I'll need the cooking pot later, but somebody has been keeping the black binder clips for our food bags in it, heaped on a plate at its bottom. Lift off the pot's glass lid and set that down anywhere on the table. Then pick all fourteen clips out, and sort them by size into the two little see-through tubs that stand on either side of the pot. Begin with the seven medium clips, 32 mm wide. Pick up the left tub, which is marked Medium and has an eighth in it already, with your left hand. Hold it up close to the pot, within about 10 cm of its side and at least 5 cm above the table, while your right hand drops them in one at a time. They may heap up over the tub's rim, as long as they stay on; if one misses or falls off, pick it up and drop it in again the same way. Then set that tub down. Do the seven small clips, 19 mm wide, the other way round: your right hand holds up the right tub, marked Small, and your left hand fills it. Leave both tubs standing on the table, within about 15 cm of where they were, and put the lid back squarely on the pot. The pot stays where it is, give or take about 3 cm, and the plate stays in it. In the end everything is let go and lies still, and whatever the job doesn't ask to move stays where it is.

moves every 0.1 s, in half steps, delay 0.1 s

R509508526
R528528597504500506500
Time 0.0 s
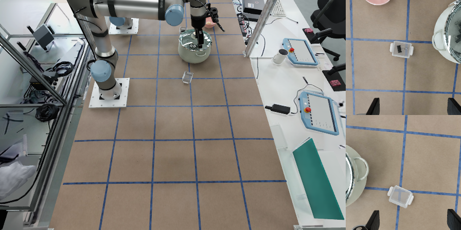C561 R542676463513599497510496401088 L517664590499600498504498400088

R549558697506500512500
R555592801506500518500
R542584767504500516500
R525566703502500512500
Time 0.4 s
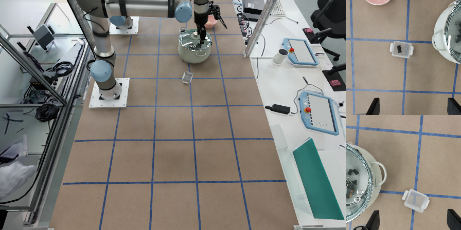C561 R547682482509600499510499401088 L517664590499600498504498400088

R507582732502500512500
R490594754500500514500
R487580714500500512500
R480572693500500510500
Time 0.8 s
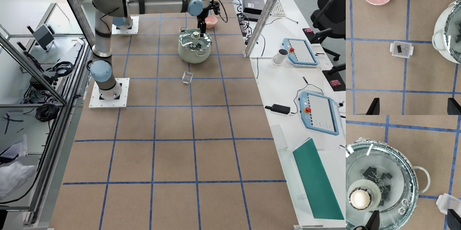C561 R549692510503600500510500401088 L517664590499600498504498400088

R483548626500500506500
R488530578
R493516544
R497508522
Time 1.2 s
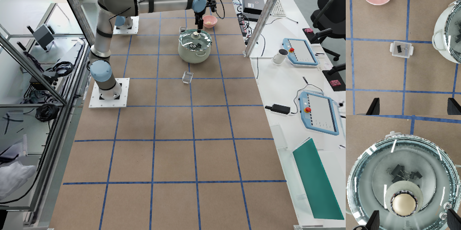C561 R547699528500600500510500401088 L517664590499600498504498400088

R498502512
R500500506
hold
hold
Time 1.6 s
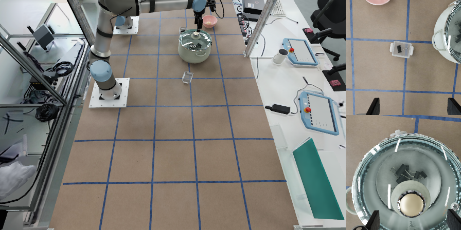C561 R546699531500600500510500401088 L517664590499600498504498400088

R500498496
R500498496
R500500496
hold
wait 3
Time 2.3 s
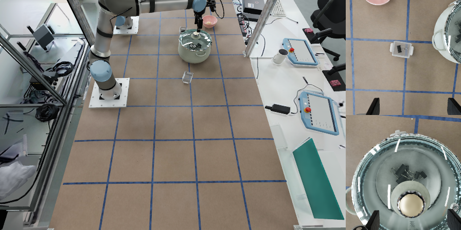C561 R546699530500600500510500401088 L517664590499600498504498400088

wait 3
R500520500
R498562500
R496582500
R496574500
R496558500
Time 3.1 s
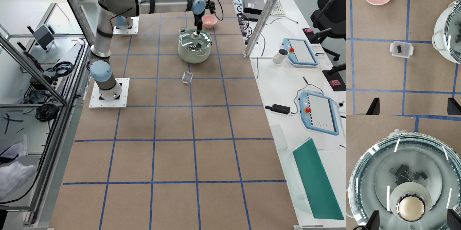C561 R546704530500600501510501401088 L517664590499600498504498400088

R496536500
R498520500
R498512500
R500508500
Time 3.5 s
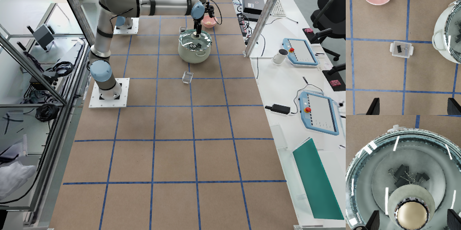C561 R546709530500600501510501401088 L517664590499600498504498400088

R500506500
hold
hold
hold
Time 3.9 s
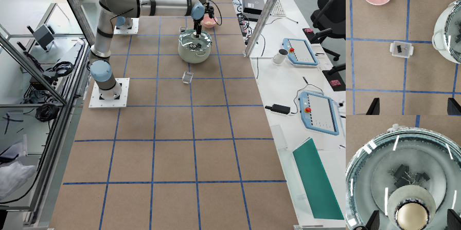C561 R546710530500600500510500401088 L517664590499600498504498400088

hold
hold
hold
R500498500500500500460
R500498500500500500460
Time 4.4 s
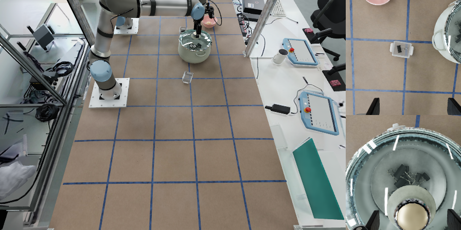C561 R546710530500600500510500401088 L517664590499600498504498400088

R500498500500500500460
hold
R500498500500500500460
R500498500500500500460
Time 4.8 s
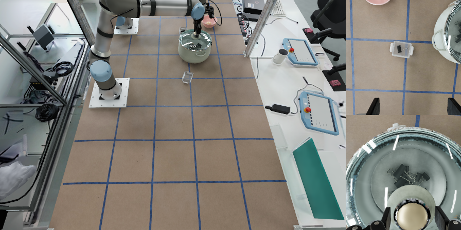C561 R546710530500600500510500401055 L517664590499600498504498400088

R500500500500500500460
R500500500500500500460
R500500500500500500460
hold
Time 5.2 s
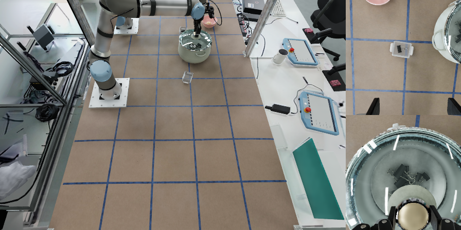C561 R546710530500600500510500401048 L517664590499600498504498400088

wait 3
R496484500
R492470500
R466448501
R442432501
R446440501
R456458499
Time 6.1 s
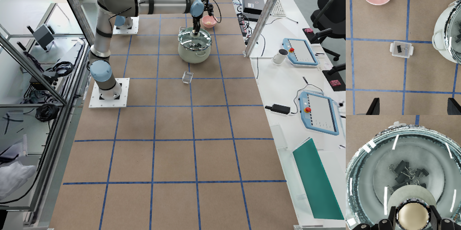C561 R543705530500600500510500401047 L517664590499600498504498400088

R472476499
R484488500
R492494500
R496498500
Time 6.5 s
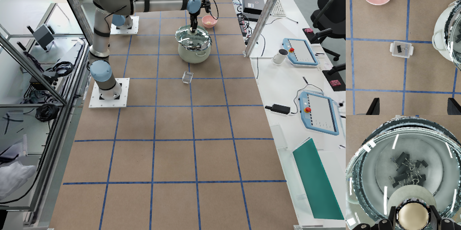C561 R539701530500600500510500401047 L517664590499600498504498400088

hold
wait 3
R486500502
R442500511
R376502519
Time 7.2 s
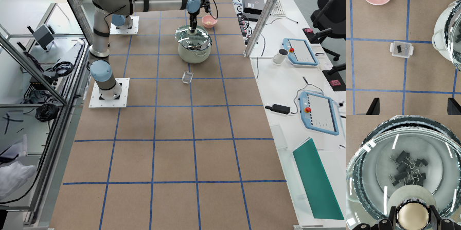C561 R537701530500600500510500401047 L517664590499600498504498400088

R304504523
R244514516
R284514511
R264524497
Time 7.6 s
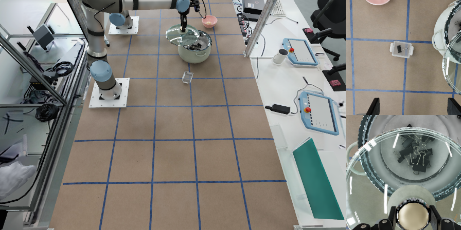C561 R518701533500600500510500401047 L517664590499600498504498400088

R264532485
R267538477
R305536475
R363528479
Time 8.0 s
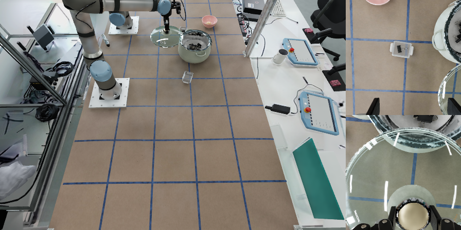C561 R490704532500600500510500401047 L517664590499600498504498400088

R418518486
R458510493
R480504496
R492502498
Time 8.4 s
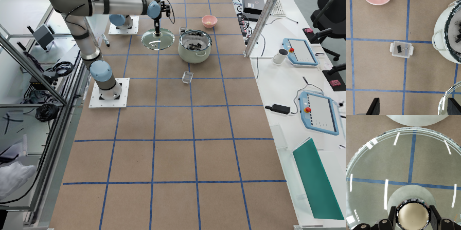C561 R477707530500600500510500401047 L517664590499600498504498400088

hold
R506498502
R508498502
R508498502
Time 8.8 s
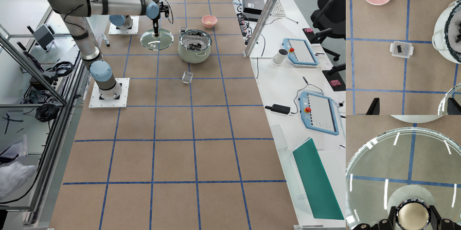C561 R475707529500600500510500401047 L517664590499600498504498400088

R508498502
R506500502
hold
hold
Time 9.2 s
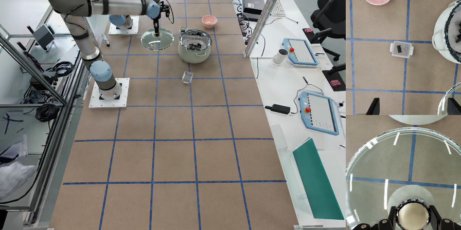C561 R476707530500600500510500401047 L517664590499600498504498400088

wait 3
R500520500
R506572504
R508636506
R504692504
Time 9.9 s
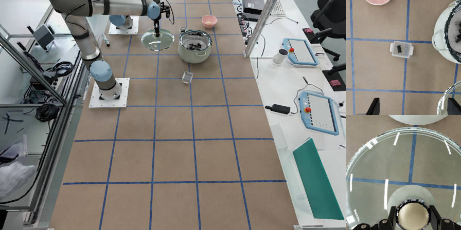C561 R477710530500600500510500401047 L517664590499600498504498400088

R496712498
R490688494
R490634492
R492582494
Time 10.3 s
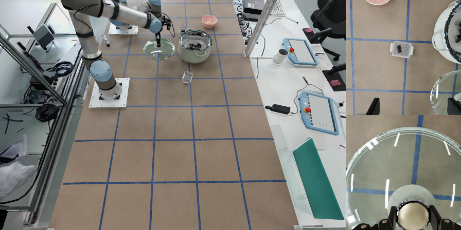C561 R477732530500600500510500401047 L517664590499600498504498400088

R494544496
R496522498
R498510498
R498506498
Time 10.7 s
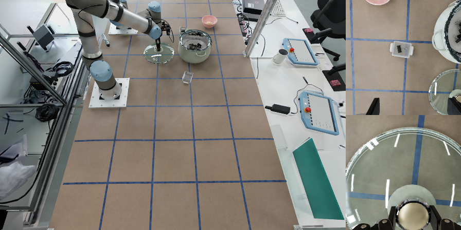C561 R476740530500600500510500401047 L517664590499600498504498400088

hold
hold
hold
hold
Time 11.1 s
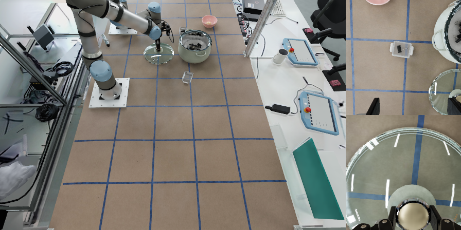C561 R476741530500600500510500401047 L517664590499600498504498400088

hold
R502502500
R500508500
R500510500
R500514500
R500512500
R500510500
R500506500500500500519
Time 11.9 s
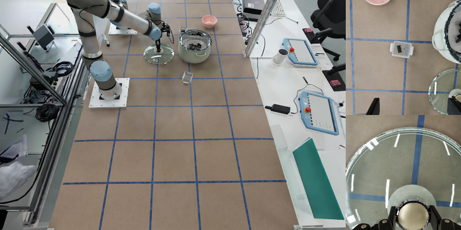C561 R476742530500600500510500401047 L517664590499600498504498400088

R500502500500500500518
R500500502500500500518
R500498502500500500519
R502472502500500500517
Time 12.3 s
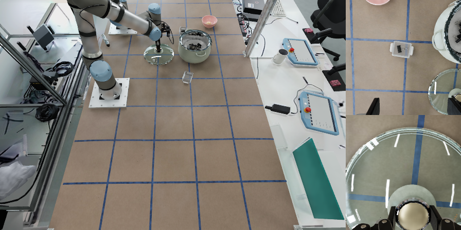C561 R476742530500600500510500401056 L517664590499600498504498400088

R504446502
R522412501
R540384501
R538402499
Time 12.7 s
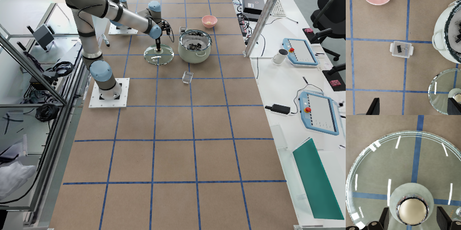C561 R477737530500600500510500401066 L517664590499600498504498400088

R530428499
R518456500
R510476500
R504488500
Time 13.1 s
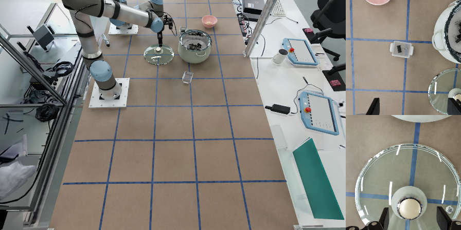C561 R481728530500600500510500401066 L517664590499600498504498400088

hold
R498504502
R496508502
R496508502
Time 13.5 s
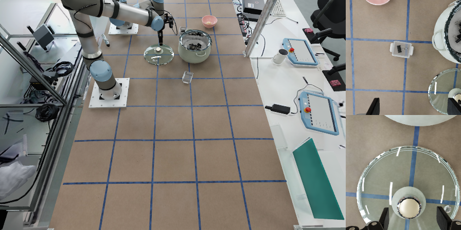C561 R482726530500600500510500401066 L517664590499600498504498400088

R496508500
R496510500
R498506500
R498504500
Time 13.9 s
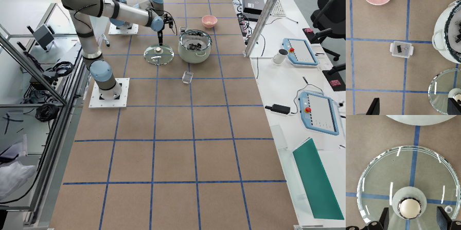C561 R481726530500600500510500401066 L517664590499600498504498400088

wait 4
L500502500
L502506500498504502500
L504514502496508502500
L506524502494514504500
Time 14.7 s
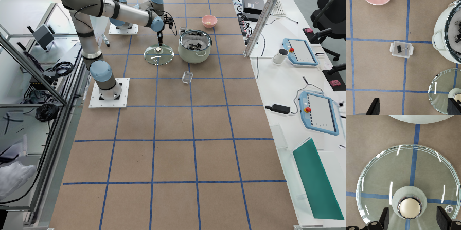C561 R481727530500600500510500401066 L517664590499600498503498400088

L508534504492518506500
L510544506490524508500
L512554506486530510500
L514562508484534512500
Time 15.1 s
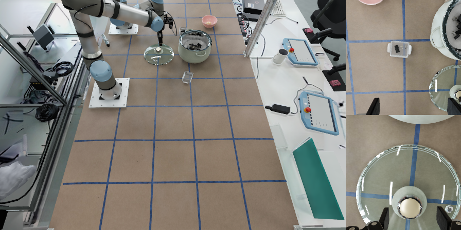C561 R481727530500600500510500401066 L518668590497600495496495400088

L516570508480540512500
L516576510476544513500
L516584512472546511500
L516588512468550511500
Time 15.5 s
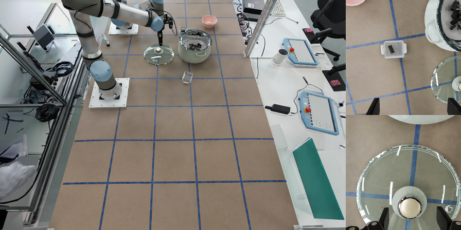C561 R481727530500600500510500401066 L520676591491599488481487403088

L514592514466552509500
L514596514462554507500
L514598516460556503500
L514600516456556501500
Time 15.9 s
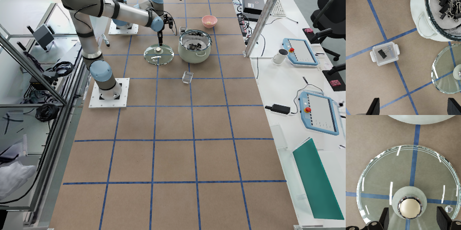C561 R481727530500600500510500401066 L522686592483596478462473412088

L514600516452556497500
L512600518450554493500
L512600518448554489500
L510598520446552485500
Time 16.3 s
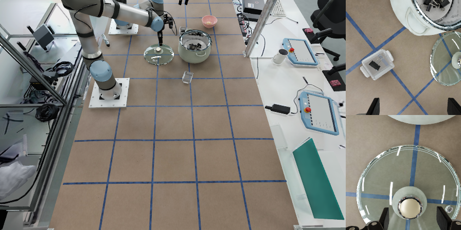C561 R481727530500600500510500401066 L523698594477591465443458430088

L510596520444550481500
L510594520443548477500
L508590520443544473500
L508586520443540469500
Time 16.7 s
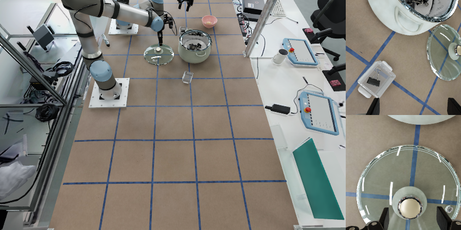C561 R481727530500600500510500401066 L525710597474582450427449455088

L508584520443538467500
L509580522445534463500
L509576522447530461500
L509572522449526459500
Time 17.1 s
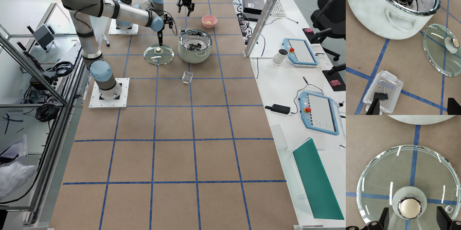C561 R481727530500600500510500401066 L526720599474572436415452480088

L509566522453524459500
L507562522455520457500
L507558522459516457500
L506554520461514459500
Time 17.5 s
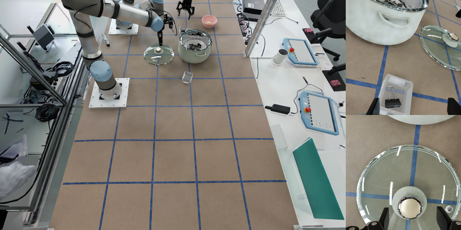C561 R481727530500600500510500401066 L527728602479562425406465498088

L506550520465512461500
L506544518469508463500
L504540518473506465500
L504534516475504467500
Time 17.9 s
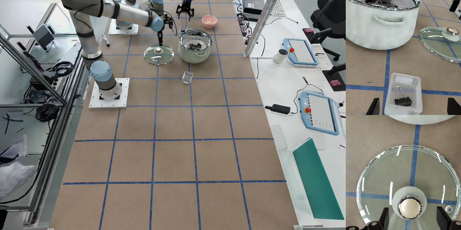C561 R481727530500600500510500401066 L527733604484553417402481507088

L504530514479504470500
L504526512483502474500
L502520510488502480500
L502514508492500486500
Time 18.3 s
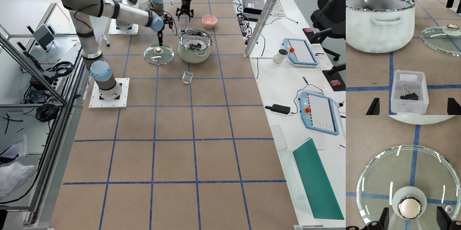C561 R481727530500600500510500401066 L528737606489548413401495509088

L500510504494500492500
L500506502
L500504502
hold
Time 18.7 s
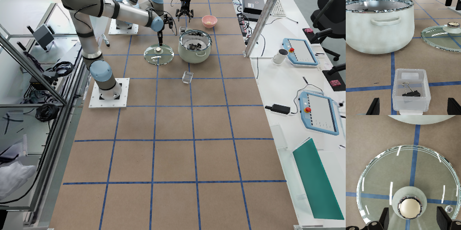C561 R481727530500600500510500401066 L528738606491546411400500510088

hold
hold
hold
hold
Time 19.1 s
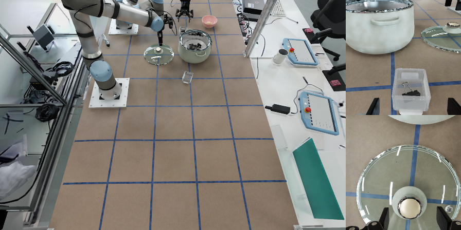C561 R481727530500600500510500401066 L528739607491545411400500510088

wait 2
L499522472
L494562418
L487582388
L486574400
L488552426
L491530456
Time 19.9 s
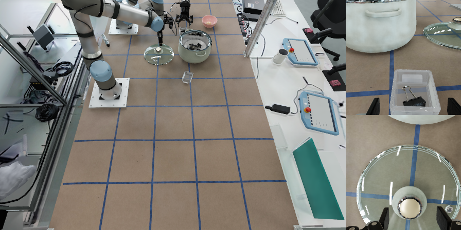C561 R481727530500600500510500401066 L527746597491545411400500510088

L495516478
L496508488
L498504494
L498502496
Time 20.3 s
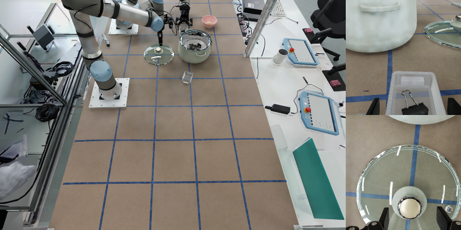C561 R481727530500600500510500401066 L527749593491545411400500510088

hold
hold
hold
hold
R500500500500500500478 L500498502500502500460
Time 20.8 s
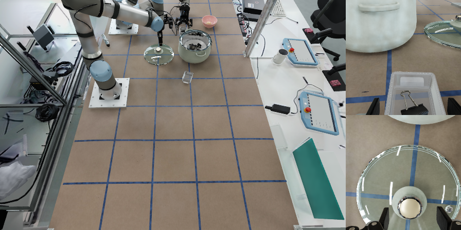C561 R481727530500600500510500401066 L527749592491545411400500510088

R500500500500500500478 L500498502500502500460
R500500500500500500478 L500498502500502500460
hold
R500500500500500500489 L500500500502500500460
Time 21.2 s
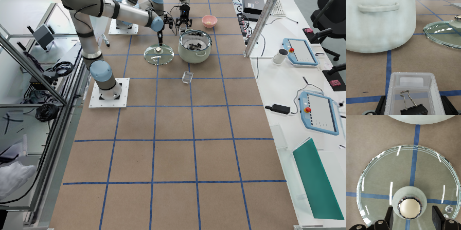C561 R481727530500600500510500401049 L526749593491545411401500510069

L500502500500500500460
L500502500500500500460
L500502500500500500460
hold
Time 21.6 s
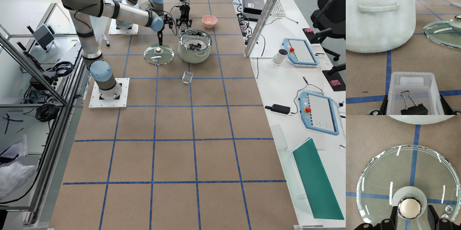C561 R481727530500600500510500401043 L527749593490545411401500510064

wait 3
R514488500 L500480500
R526474499 L500458498
R548456501 L504432486502486500490
R568442500 L509408474504472498490
R584430500 L513392460504456500490
R594424500 L517384448504446500490
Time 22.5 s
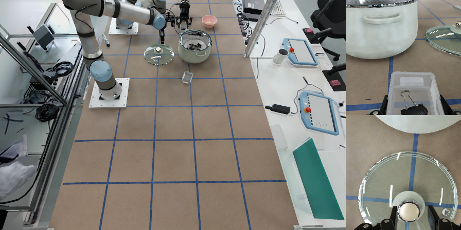C561 R486723530500600500510500401043 L527743592494546411400499506064

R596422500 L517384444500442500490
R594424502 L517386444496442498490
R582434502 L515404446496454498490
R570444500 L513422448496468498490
